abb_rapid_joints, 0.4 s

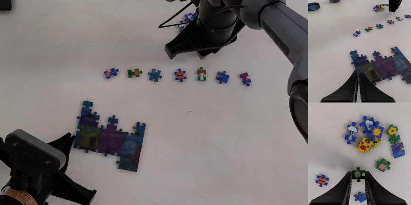R joints 22 124 -86 0 57 -6, 381 -148 25, -1 -1 -100, 47 -88 1, 18. L joints -71 106 -12 -43 -61 2, 208 79 42, 74 -40 -54, -48 -88 -1, 2. Camera 19 -10 831, 31 -6 -95, -1 -100 6
T_ROB_R: MoveAbsJ [21.9,124.3,-86.3,-0.3,57.1,-6.4], vmax, fine, tool0;
T_ROB_R: g_MoveTo 17.9;
T_ROB_L: MoveAbsJ [-70.8,105.6,-12.3,-43.1,-60.9,2.2], vmax, fine, tool0;
T_ROB_L: g_MoveTo 1.7;

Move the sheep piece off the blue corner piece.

T_ROB_R: MoveAbsJ [22.4,125.5,-85.6,-0.5,55.2,-5.8], vmax, fine, tool0;
T_ROB_R: g_MoveTo 13.1;
T_ROB_L: g_MoveTo 1.1;
